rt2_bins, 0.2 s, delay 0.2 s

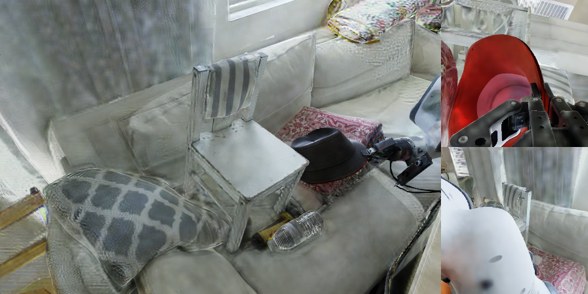R 371 -203 200, 55 82 14, -23 -2 97, 8. Camera 267 587 865, 52 -52 -68, -74 -67 -5

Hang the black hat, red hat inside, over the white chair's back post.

0 128 128 128 127 128 129 255
